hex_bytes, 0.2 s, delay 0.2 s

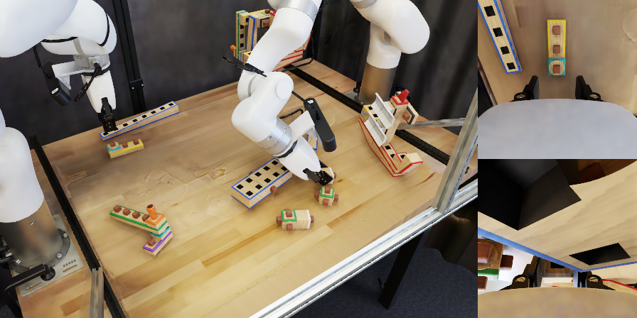R 221 678 754, 70 70 10, -13 -1 99, 34. L -347 591 863, -1 100 0, 47 0 -88, 49. Camera 700, 0 64 77, 100 0 0

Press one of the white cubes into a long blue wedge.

7A68047A7800800800FFB7728187A58008008006FF
